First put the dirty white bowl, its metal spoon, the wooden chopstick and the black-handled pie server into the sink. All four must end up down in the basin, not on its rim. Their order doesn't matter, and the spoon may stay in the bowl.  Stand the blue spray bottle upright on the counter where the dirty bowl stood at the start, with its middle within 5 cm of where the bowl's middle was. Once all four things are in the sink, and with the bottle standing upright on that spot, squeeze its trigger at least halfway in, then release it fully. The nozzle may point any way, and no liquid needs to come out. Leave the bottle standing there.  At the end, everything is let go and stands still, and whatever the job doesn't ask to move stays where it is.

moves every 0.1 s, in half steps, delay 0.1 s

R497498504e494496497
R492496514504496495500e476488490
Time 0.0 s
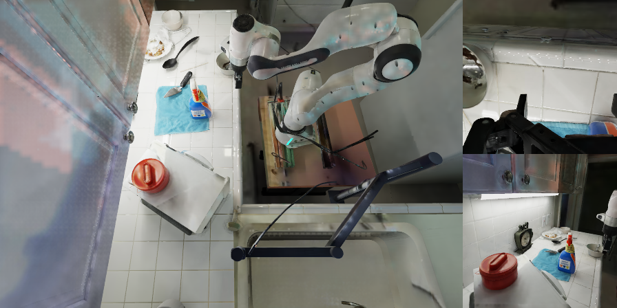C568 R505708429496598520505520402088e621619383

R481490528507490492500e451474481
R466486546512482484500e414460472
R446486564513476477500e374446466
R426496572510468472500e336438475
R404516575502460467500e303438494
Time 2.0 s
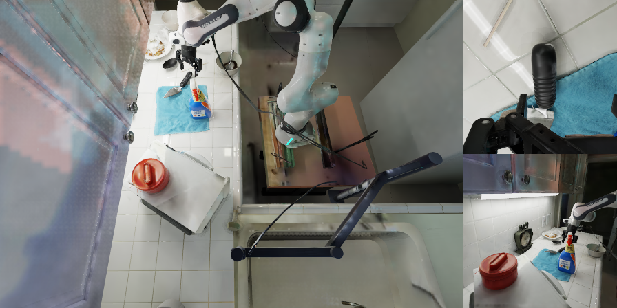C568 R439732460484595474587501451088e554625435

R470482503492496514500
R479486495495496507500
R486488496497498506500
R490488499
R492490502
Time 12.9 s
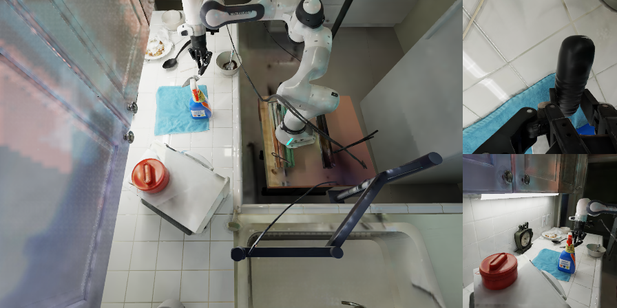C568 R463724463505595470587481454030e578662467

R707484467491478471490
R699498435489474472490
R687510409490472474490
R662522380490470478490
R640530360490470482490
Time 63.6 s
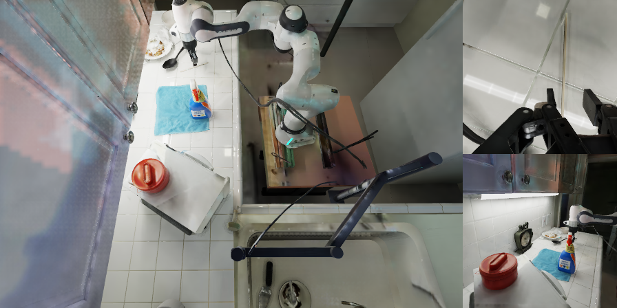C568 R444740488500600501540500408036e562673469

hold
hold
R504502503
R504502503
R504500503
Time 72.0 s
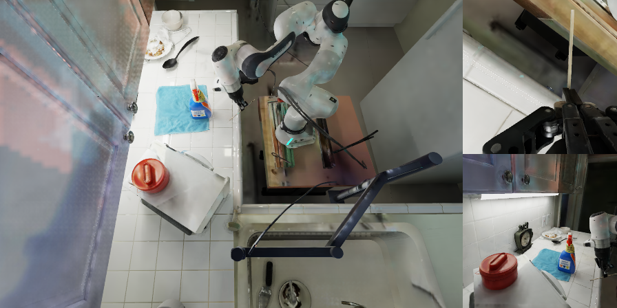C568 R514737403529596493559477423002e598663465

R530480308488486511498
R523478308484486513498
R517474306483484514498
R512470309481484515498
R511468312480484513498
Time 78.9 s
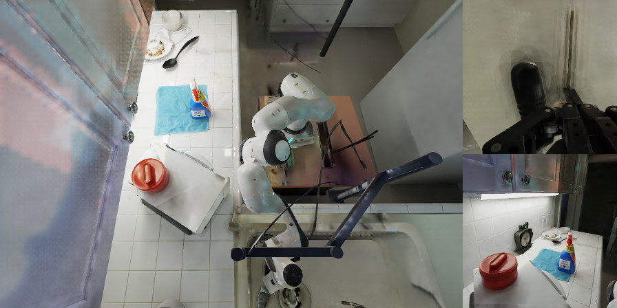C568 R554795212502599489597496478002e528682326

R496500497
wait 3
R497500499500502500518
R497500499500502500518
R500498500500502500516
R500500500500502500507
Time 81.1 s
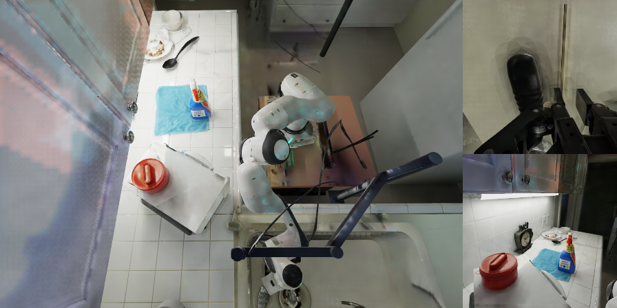C568 R554791210504599486597493476020e526681328

R483396544484490491500
R483392553478488489500
R482394560476486490500
R486398567474484489500
R490402569474484489500
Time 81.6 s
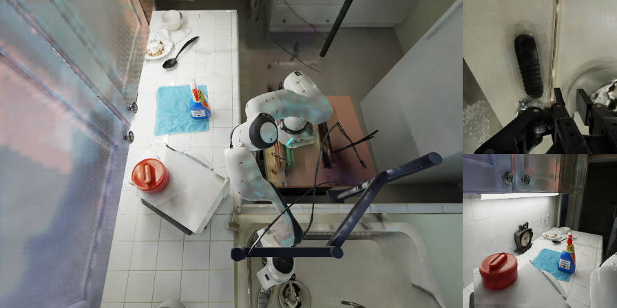C568 R551773212513595472596481480020e516674339

R493406570472484490500
R494406572471482489500
R496410573469482489500
R497410574467482490500
R501414577467482490500
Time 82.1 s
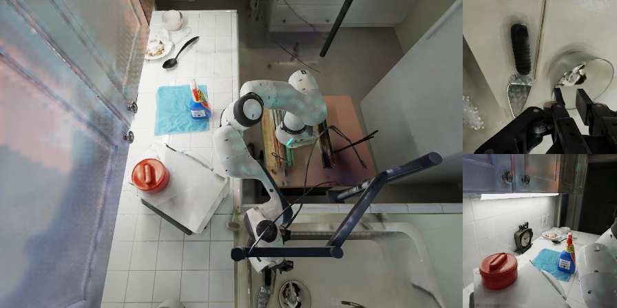C568 R548756219525586455595469492020e506670358

R506416581467482490500
R512418589466482491500
R520418596465480490500
R529428607466478491500
R535436615467478493500
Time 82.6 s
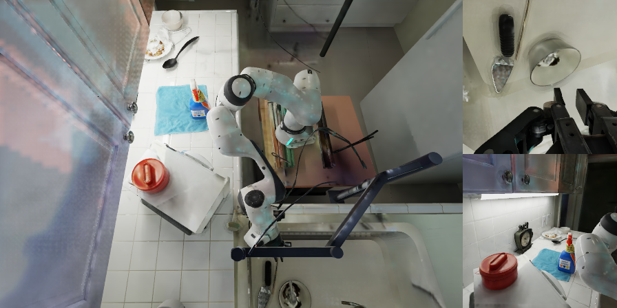C568 R548742232535573441592462507020e500670379

R540448624470478496500
R544458631473478496500
R541470633479480500500
R534478634482482501500
R523484631486484503500
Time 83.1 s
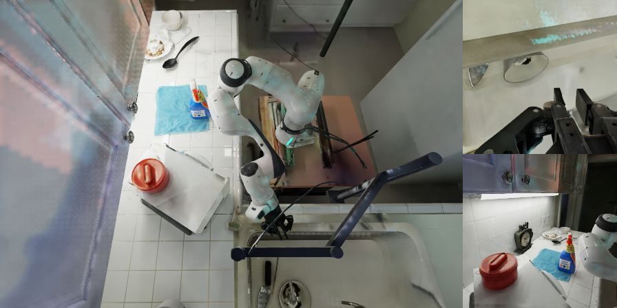C568 R554736254544562435589461523020e499676404

R515492628489484504500
R504500625493486504500
R499504619494486501500
R492504614496488500500
R489504609496488500500e582518629
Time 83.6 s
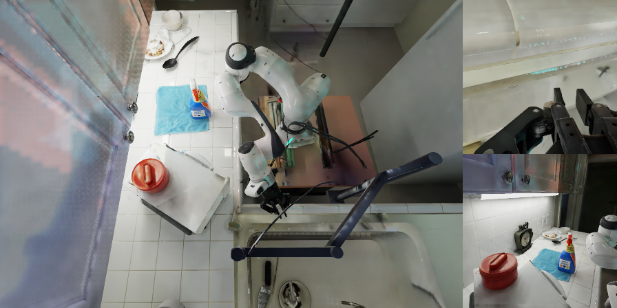C568 R554736275547560435588465531020e507681429

R484502604495490498500e588512620
R482502601495490498500
R477502604497492499500
R472500604497492499500
R468496609496494500500
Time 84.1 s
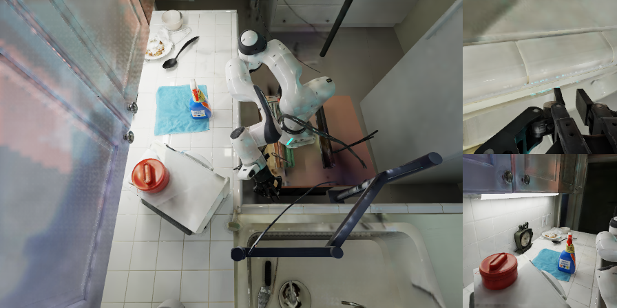C568 R547738292549560436587464533020e523684449

R463492611494494501500e637498592
R454488621494498501500e655490588
R448486631494500501500
R444484640494506501500
R444478644492510502500
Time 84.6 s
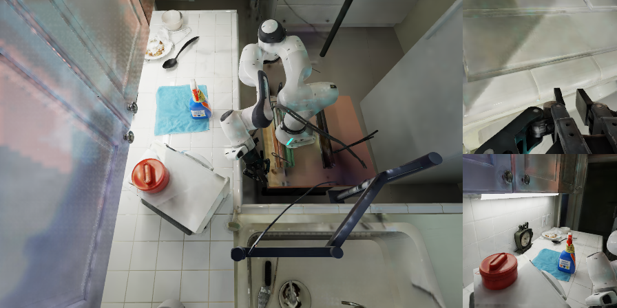C568 R536739313548559435588464532020e548685465

R446472648490514503500e703476538
R448466647489518504500e700472521
R448460647489524504500
R447460650491526505500
R442454652491532505500
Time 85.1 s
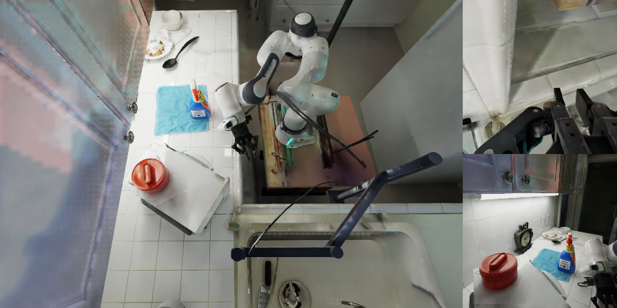C568 R522736341537557426592465519020e583684471

R436448654491536505500e656464460
R429438650492542507500e637460455
R425434650496544509500
R424432644501548511510
R423430638504550511510
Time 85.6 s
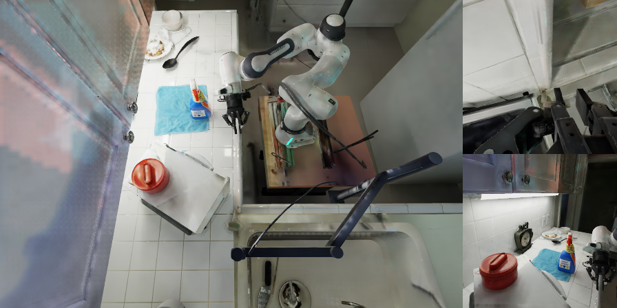C568 R505727370510555417595469491022e611682465

R422424629505554513517e580448447
R418418622504560516510e575448445
R422414616504564520518
R428418610507564521510
R441424596506560524518
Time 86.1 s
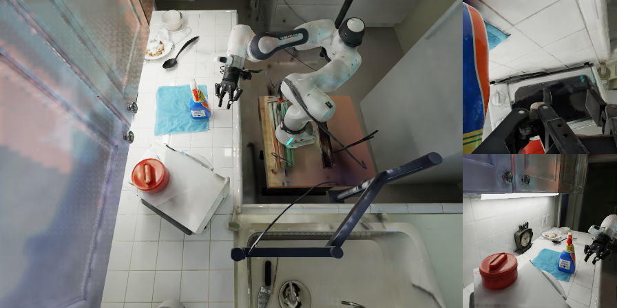C568 R488712396472556422586480454046e626679456

R448430581505556527510
R456444561505550527519
R460456547505544527510
R463472529504536520519
R465486515502528517510
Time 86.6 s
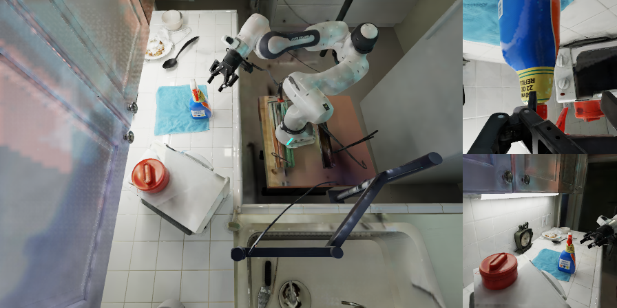C568 R477699411437548438567493426071e635677448

R466504500504520511513
R467522493504514507505
R470530487505508502500
R474532485505504497500
R479522500506504499500
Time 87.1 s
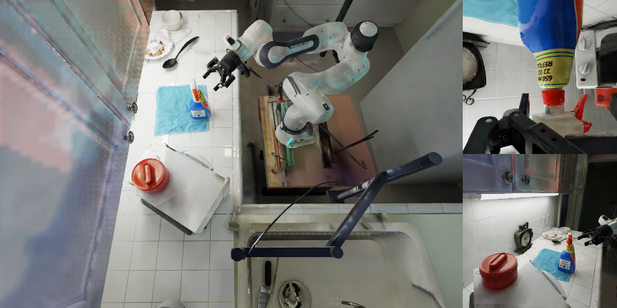C568 R471696411427541445559498420084e634675448

R486512517506504499500
R492512523506504499500
R496512523506504499500
R497512515506502499500
R499514510506502499500
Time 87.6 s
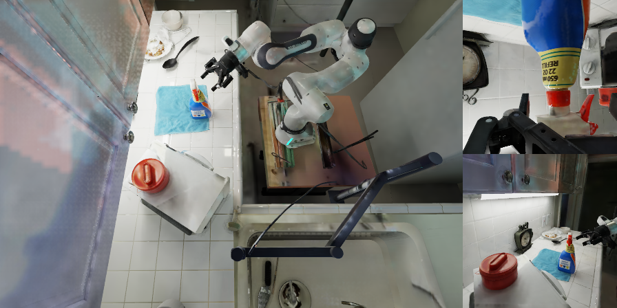C568 R469696411426540446558498419084e632674450

R500514509506502499500
R500514509506502499500
R500514509506502499500
R500514509506502499500
R500514509506502499500
R499514507506502499500
R501514506505500497500
R502510504
R502508504
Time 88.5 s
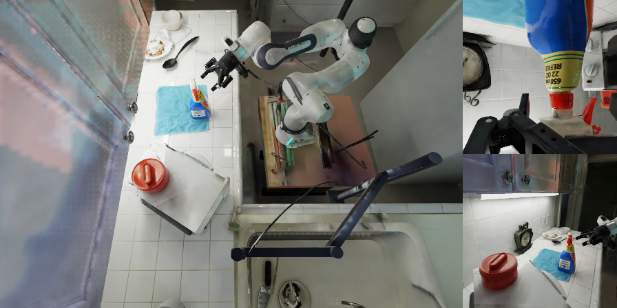C568 R468697412426541447558498418084e632672450

R502504504
R502504504
R502504504
R501504502
R501504502
R501502502
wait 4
R491508496
R482514487
R467520477
R456528465
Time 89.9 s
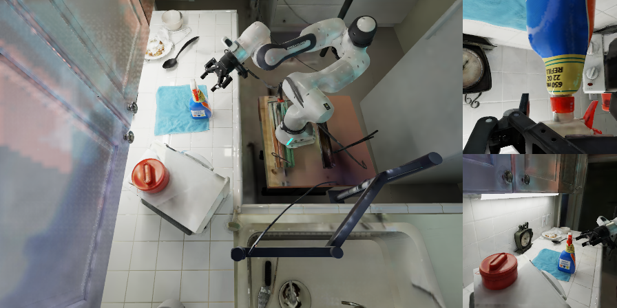C568 R468698412426542447558499418084e630670451

R447532458
R445534457
R450530466
R453528473
R463522482
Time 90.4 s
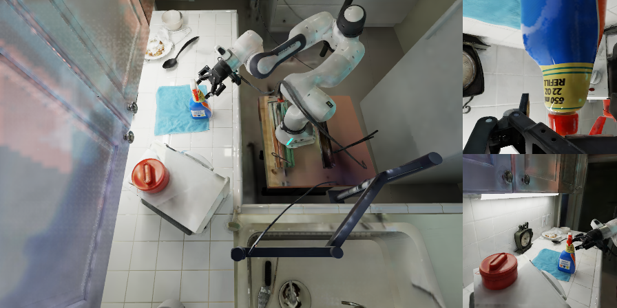C568 R460703405426541446559500419084e619664457

R469520485
R475516488
R480512488
R485508492
R490506494e482502510
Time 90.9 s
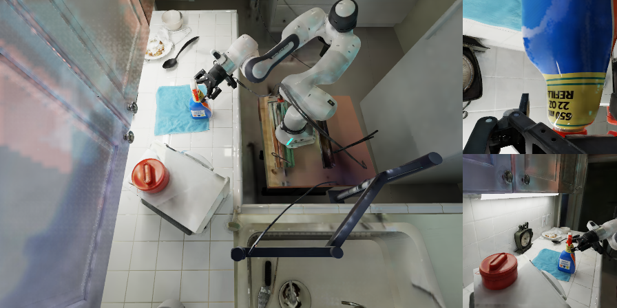C568 R455706403426542447559501419084e611660459

R491504496498502496460
R494502497496502497460
R493502495496502497460
R494500494495502498460
R493500492495502498460
